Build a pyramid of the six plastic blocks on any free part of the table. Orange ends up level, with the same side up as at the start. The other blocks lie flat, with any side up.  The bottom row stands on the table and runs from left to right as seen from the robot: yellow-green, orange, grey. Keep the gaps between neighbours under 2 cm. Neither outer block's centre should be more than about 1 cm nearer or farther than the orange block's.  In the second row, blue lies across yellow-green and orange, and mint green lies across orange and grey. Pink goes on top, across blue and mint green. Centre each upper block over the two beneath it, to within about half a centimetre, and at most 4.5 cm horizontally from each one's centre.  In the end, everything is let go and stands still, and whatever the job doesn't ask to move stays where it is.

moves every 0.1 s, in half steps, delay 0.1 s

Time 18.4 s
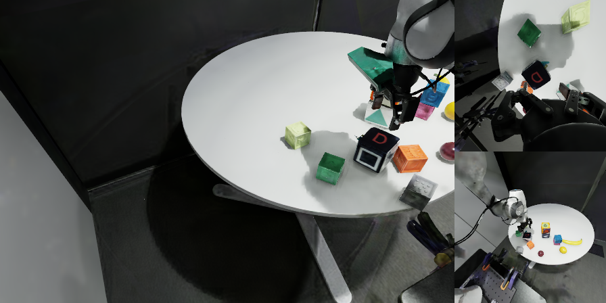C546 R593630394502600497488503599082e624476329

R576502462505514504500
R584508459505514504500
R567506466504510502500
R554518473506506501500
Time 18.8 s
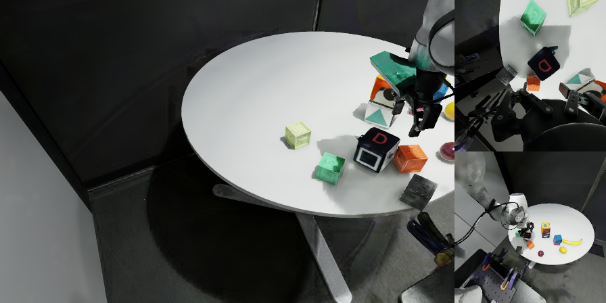C546 R604632389501600497495503600082e628474329

R540528481507504503500
R530536483507504503500
R527542486505502504500
R523542491
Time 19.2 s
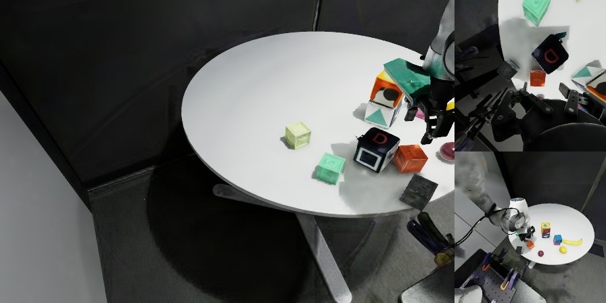C546 R609636386501600498497502600082e629475330

R516538495
R510532500
R507528503
R504526505
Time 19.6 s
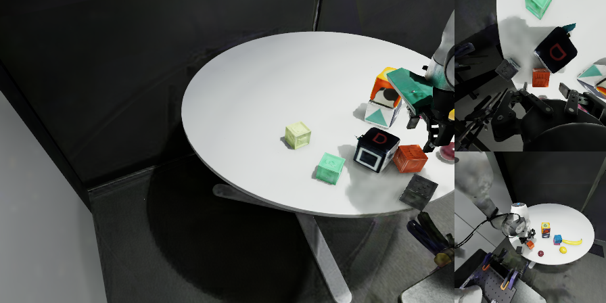C546 R610641385501600498498502600082e628478333

R503526508
R504526509
R503522510
R503516510
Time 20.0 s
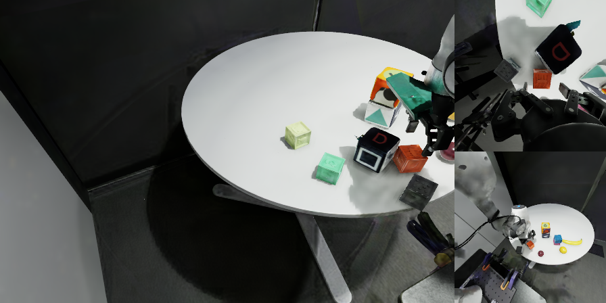C546 R611643385501600498498502600082e628480334

R501512509
R501508509
R501506509
R502506506
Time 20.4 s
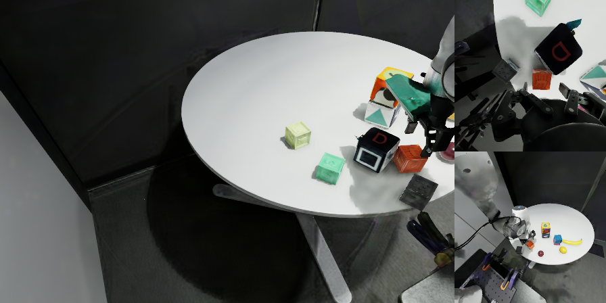C546 R610644386500600499497501600082e628481335

R502504503
hold
hold
hold
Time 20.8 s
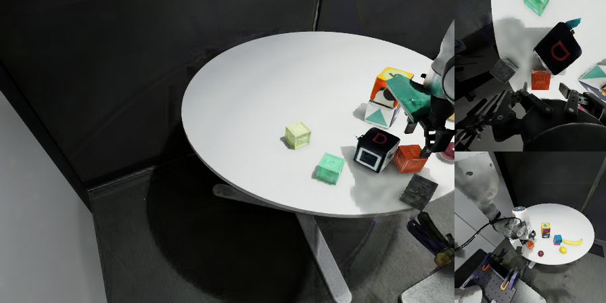C546 R611645386500600500497500600082e628482336

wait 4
R500514497
R501528494
R501534494
R502538496
R501536502
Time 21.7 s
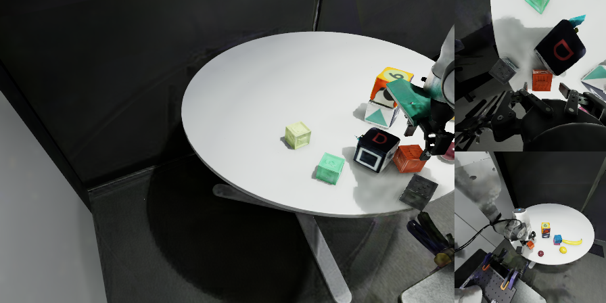C546 R611648385500600500497500600082e627483338

R501532504
R502528506
R502524506
R502524506
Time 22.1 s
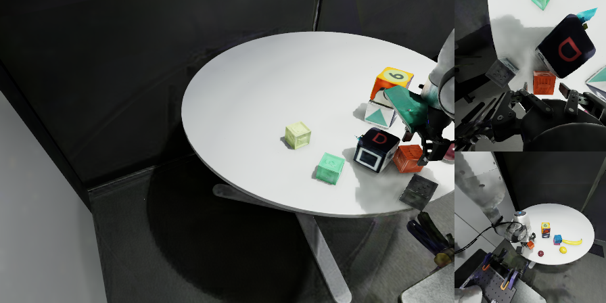C546 R611652385499600500497500600082e627487340

R502524506
R502518503
R502514503
R502508503
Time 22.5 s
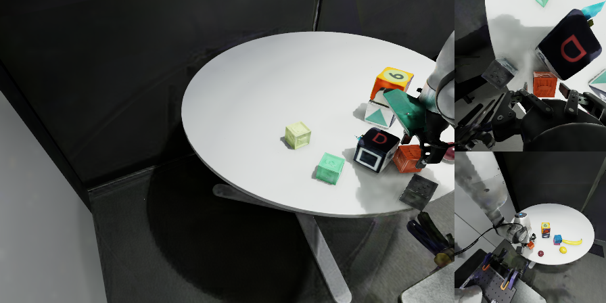C546 R611654385499600500497500600082e627488341

R501506504
R501504504
R501504504
R501504502
hold
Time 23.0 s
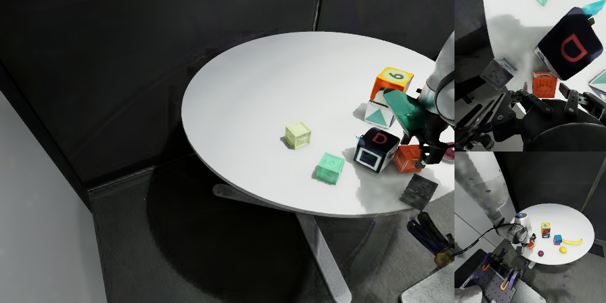C546 R611655385499600500497500600082e626489342

hold
hold
hold
hold
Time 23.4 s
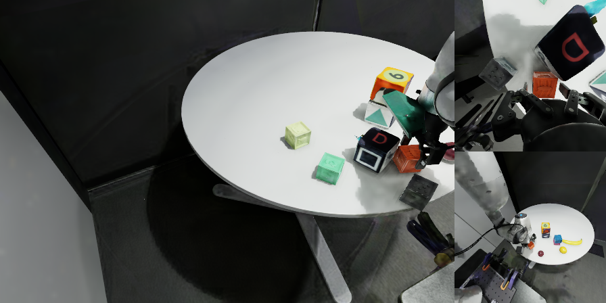C546 R611655385500600500497500600082e626489342

hold
hold
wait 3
R500498500500500500460
R500498500500500500460
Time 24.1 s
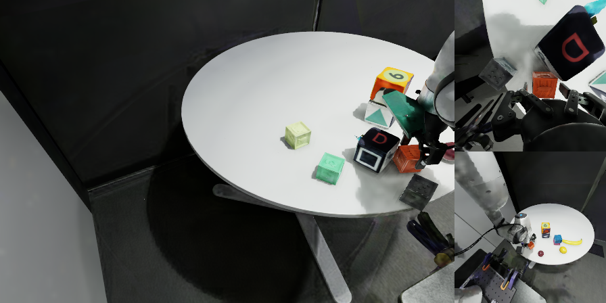C546 R611655385500600500497500600080e626489342

R500498500500500500460
R500498500500500500460
R500498500500500500460
R500498500500500500460
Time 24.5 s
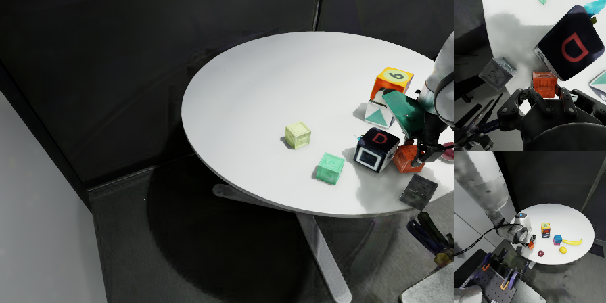C546 R611655385500600500497500600048e626489342

R499498498500500500460
R499498498500500500460
R499498498500500500460
hold
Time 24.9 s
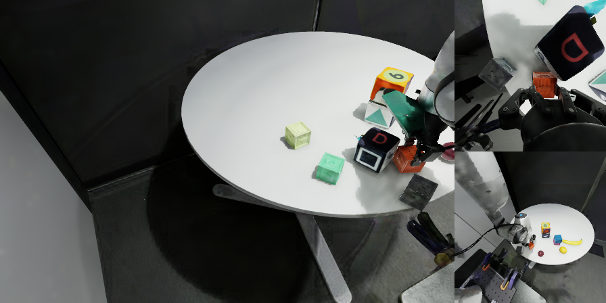C546 R611655386500600500497500600048e626489341

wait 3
R508482501
R515466504
R520444503
R523426501
R520412493
R517404485
